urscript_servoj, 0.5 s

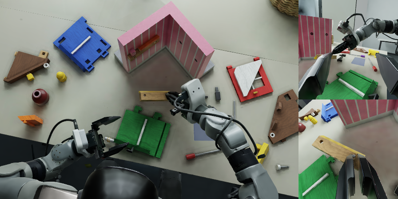R joints -40 -53 42 -4 74 30 13, 322 -39 69, 44 75 -49, 70 -63 -34, 5. L joints -7 62 -66 -2 -48 -66 -20, 189 65 119, 49 -82 28, -87 -50 7, 67. Camera 77 -32 936, 25 5 -97, 20 -98 0
servoj([-0.7064, -0.9300, 0.7404, -0.0637, 1.2974, 0.5322, 0.2310]) # right
rq_move(239) # right
servoj([-0.1195, 1.0774, -1.1538, -0.0277, -0.8319, -1.1559, -0.3528]) # left
rq_move(50) # left

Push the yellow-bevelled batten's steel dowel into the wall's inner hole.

servoj([-0.5124, -0.9483, 0.6546, -0.1240, 1.5026, 0.4417, 0.4358]) # right
rq_move(255) # right
servoj([-0.1231, 1.0792, -1.1491, -0.0314, -0.8255, -1.1540, -0.3525]) # left
rq_move(51) # left
